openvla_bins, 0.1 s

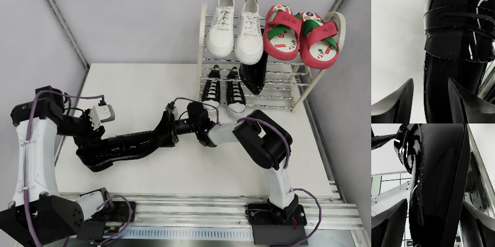R -119 61 793, -99 17 3, 12 53 84, 54. L -296 47 730, 46 16 87, 45 80 -39, 35. Camera 861, -1 -51 -86

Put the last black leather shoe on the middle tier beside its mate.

133 129 126 129 131 131 42 121 124 123 133 124 126 102
